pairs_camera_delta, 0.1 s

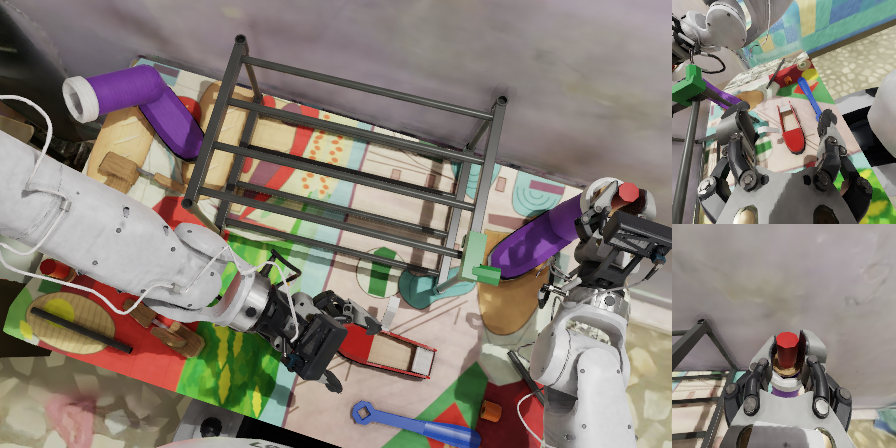R 392 -45 746, 34 -92 19, 94 33 -8, 29. L 27 171 725, 84 47 28, -50 86 5, 85. Camera 960, 0 -22 -98

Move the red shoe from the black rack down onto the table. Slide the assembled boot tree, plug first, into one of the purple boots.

R: position x=+0 y=+2 z=+5 rotation rx=-0.8 ry=+0.0 rz=-0.2 grip=-29 | L: position x=+0 y=+0 z=+0 grip=+1
